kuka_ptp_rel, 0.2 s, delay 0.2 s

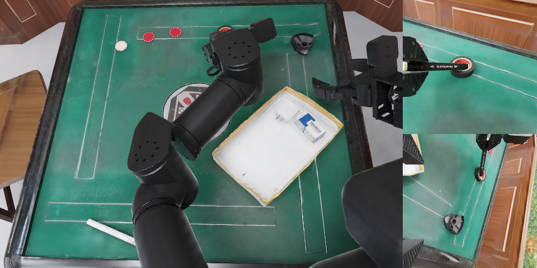R joints 3 -14 -9 -146 -33 83 -11, 477 -231 118, 80 13 -59, 16 -99 0, 108. L joints -68 7 -76 -69 -17 61 -36, 690 -4 84, 72 -3 -70, -70 -9 -71, 15. Camera 75 197 848, 43 -9 -90, -31 -95 -6

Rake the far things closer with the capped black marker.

L: PTP_REL {A1 -0.32, A2 -0.18, A3 -1.26, A4 -1.77, A5 1.81, A6 2.25, A7 1.28}
L: GRIP(0.0)
